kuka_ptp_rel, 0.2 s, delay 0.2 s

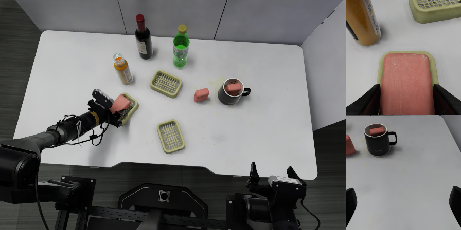R joints -1 1 -24 -4 59 0, 116 -324 224, 85 -6 -52, -5 -100 3, 99. L joints -10 93 -26 48 -21 -27, 320 199 70, 60 -37 -71, -54 -84 -2, 55. Camera 41 -29 921, 30 1 -95, 8 -100 1

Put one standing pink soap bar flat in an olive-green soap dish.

L: PTP_REL {A1 0.11, A2 0.02, A3 0.01, A4 0.07, A5 -0.05, A6 0.01}
L: GRIP(42.3)
